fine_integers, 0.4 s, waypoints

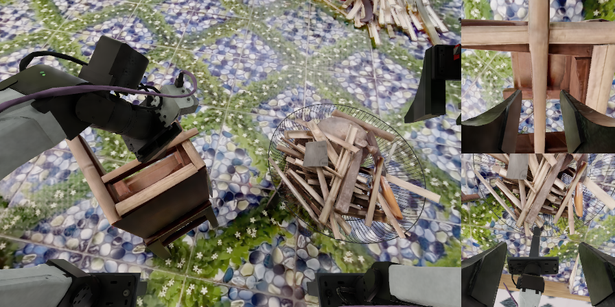R 275 -357 664, 43 0 -90, -3 -100 -2, 87. L 290 161 530, 33 -33 -88, -84 -54 -11, 45. Camera 23 4 986, 47 -1 -88, 0 -100 2
27474,-35700,66376,-30532,480,-6925,8700,29000,16075,53019,25504,-14343,6946,4469

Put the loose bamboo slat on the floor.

27473,-35699,66378,-30531,481,-6926,8700,29282,16208,51288,25728,-14320,6401,4352
